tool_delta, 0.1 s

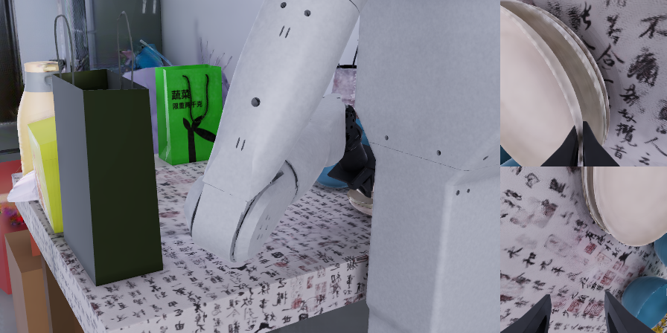R 501 328 1233, -44 88 17, -82 -47 32, 43. L 252 399 1144, 42 84 33, -68 54 -50, 3. Camera 461, 0 29 96, 100 0 0

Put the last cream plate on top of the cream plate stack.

R500500500500500500502 L499501504501500500497
